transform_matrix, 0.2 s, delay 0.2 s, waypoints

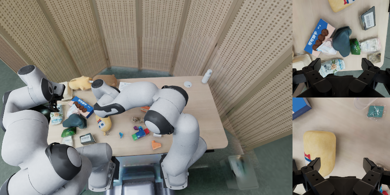R 357 209 149, 0 0 -100, 44 -90 0, 85. L 319 477 318, 1 3 -100, -100 2 -1, 85. Camera -150 -40 1165, 51 -2 -86, -2 -100 1
right matrix: 0.899 0.437 -0.004 0.357 0.437 -0.899 -0.002 0.209 -0.004 0.000 -1.000 0.149; gripper: 0.085
left matrix: -0.022 -1.000 0.014 0.319 -0.999 0.022 0.027 0.477 -0.027 -0.014 -1.000 0.318; gripper: 0.085

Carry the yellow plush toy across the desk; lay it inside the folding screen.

right matrix: 0.899 0.438 -0.003 0.338 0.438 -0.899 -0.001 0.230 -0.003 0.000 -1.000 0.150
left matrix: -0.025 -1.000 0.010 0.318 -0.999 0.025 0.029 0.476 -0.029 -0.009 -1.000 0.318
